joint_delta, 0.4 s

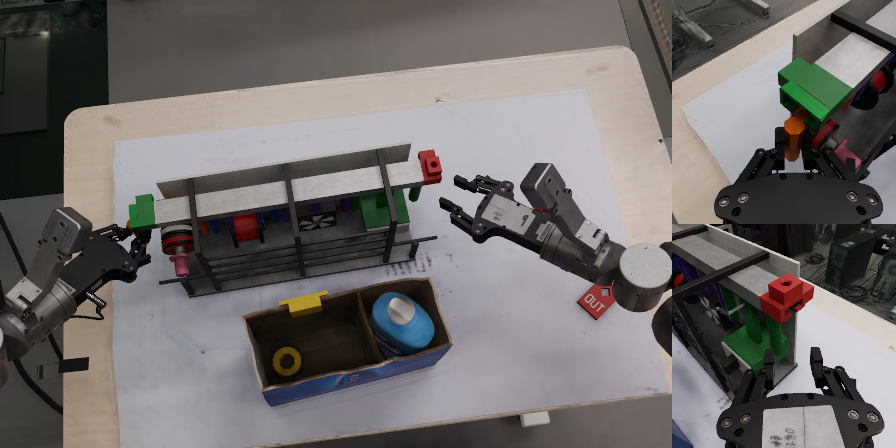R joints 48 61 -82 -74 69 -20 29, 532 -229 137, 64 72 -25, 75 -67 0, 32. L joints -20 51 36 -85 -43 12 -26, 538 209 124, 68 -60 -42, -66 -75 0, 14. Camera 175 -16 1030, 35 -5 -93, -13 -99 0

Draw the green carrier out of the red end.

R500500500500500500500501 L496487506491506508512486
